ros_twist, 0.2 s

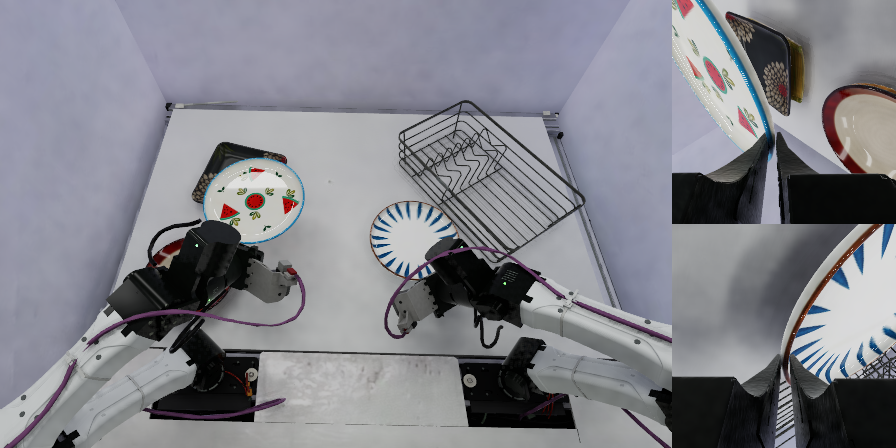R 198 -167 72, 44 27 -86, 73 45 52, 6. L 203 245 192, 73 -23 -65, -61 20 -76, 6. Camera -155 44 851, 52 1 -85, 3 -100 0

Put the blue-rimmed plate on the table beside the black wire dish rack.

right_twist: {linear: {x: 0.004, y: 0.008, z: -0.083}, angular: {x: -0.05, y: 0.07, z: -0.01}}
right_gripper: {position: 0.000}
left_twist: {linear: {x: -0.040, y: -0.101, z: -0.074}, angular: {x: 0.03, y: 0.07, z: 0.07}}
left_gripper: {position: 0.000}
